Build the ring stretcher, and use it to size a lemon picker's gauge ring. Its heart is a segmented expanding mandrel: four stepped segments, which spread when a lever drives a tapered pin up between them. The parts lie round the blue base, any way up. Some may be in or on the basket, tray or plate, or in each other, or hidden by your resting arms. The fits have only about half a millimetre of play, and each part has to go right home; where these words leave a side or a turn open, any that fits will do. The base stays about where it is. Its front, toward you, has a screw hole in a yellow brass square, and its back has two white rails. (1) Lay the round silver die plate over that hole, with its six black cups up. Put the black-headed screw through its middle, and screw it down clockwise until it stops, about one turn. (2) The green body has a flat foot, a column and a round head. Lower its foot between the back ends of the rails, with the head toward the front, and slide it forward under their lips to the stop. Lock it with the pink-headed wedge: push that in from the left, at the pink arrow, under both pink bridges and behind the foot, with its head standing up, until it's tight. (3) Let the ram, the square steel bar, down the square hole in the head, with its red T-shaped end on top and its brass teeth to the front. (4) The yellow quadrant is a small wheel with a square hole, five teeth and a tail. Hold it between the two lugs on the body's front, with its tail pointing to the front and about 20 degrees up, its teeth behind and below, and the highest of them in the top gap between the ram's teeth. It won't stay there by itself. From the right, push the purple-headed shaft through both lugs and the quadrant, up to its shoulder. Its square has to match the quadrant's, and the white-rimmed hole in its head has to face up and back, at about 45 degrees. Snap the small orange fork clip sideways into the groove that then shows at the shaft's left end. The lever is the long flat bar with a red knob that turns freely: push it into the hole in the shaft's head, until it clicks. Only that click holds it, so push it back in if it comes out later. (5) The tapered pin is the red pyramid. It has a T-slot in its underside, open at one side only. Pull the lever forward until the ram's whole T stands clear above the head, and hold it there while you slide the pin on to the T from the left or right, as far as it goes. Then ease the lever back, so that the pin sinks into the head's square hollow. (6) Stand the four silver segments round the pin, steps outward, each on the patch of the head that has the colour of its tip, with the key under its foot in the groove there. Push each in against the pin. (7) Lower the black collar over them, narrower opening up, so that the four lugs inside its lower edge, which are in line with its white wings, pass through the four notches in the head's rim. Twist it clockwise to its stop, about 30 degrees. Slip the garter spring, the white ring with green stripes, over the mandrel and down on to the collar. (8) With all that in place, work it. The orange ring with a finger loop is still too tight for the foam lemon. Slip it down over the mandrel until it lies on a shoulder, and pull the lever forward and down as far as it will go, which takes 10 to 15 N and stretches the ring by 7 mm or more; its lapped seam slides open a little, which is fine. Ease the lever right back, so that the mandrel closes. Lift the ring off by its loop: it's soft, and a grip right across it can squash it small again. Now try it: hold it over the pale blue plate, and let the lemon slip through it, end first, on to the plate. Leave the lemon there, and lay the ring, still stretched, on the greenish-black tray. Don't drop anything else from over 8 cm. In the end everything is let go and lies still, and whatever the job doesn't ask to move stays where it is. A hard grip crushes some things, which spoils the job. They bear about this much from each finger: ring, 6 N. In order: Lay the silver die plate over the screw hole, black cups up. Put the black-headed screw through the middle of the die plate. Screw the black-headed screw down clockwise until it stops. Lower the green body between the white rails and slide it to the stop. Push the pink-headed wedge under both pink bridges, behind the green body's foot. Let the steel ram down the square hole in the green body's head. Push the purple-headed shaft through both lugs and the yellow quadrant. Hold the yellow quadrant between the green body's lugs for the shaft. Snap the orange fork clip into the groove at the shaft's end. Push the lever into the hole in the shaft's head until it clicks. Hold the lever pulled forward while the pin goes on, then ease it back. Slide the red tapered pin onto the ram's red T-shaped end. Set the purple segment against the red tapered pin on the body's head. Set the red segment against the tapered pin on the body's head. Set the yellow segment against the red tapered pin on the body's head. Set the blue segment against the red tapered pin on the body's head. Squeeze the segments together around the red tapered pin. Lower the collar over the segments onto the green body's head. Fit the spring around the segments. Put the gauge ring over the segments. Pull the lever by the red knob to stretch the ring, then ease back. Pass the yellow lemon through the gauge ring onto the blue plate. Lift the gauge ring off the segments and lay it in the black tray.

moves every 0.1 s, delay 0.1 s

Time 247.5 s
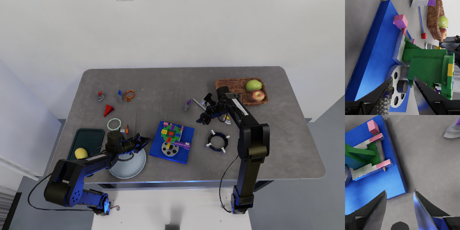C558 R529724384440580511555531578032 L465726357576543548543411512024

R540521534508513482500 L483506506506494515500
R539519533508513483500 L484506506505495514500
R541518533508514483500 L482507505505495515500
R543516533508515483500 L480506503505495516500
R540514528507514484500 L483505503504496513500
